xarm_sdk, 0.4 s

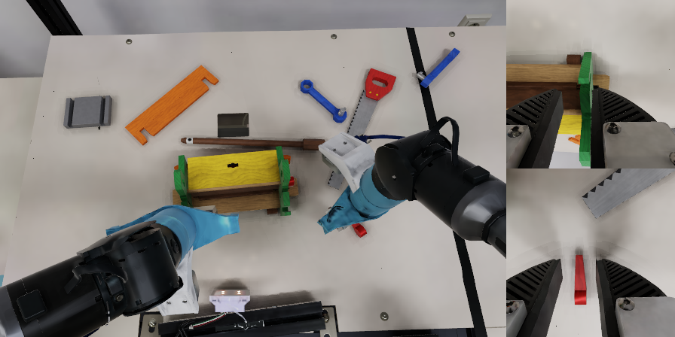R 237 -203 26, 3 2 -100, 50 -86 -1, 31. L 224 63 88, 38 -1 -93, -7 100 -3, 27. Camera 105 -31 619, 34 -1 -94, -3 -100 0
right.set_servo_cartesian([236.8, -203.0, 26.4, -179.7, -1.9, 30.1])
right.set_gripper_position(282)
left.set_servo_cartesian([224.1, 63.0, 87.9, -177.9, 22.0, -175.4])
left.set_gripper_position(237)

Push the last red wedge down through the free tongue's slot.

right.set_servo_cartesian([236.1, -203.8, 10.0, -179.6, -1.8, 30.5])
right.set_gripper_position(275)
left.set_servo_cartesian([224.3, 63.1, 87.8, -177.9, 22.0, -175.4])
